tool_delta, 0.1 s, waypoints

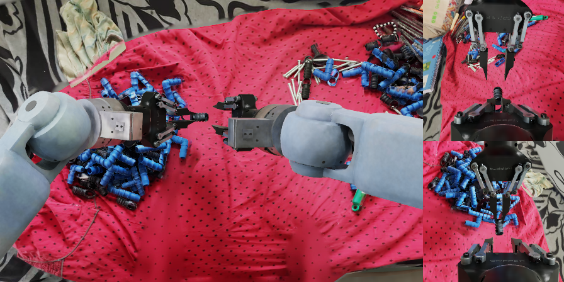R 8 962 400, -44 79 43, 4 -47 88, 32. L -35 976 404, 63 70 34, -4 46 -89, 11. Camera 1107, 0 94 34, 100 0 0

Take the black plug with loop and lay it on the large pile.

R486497472500500499501 L480504476501500502489
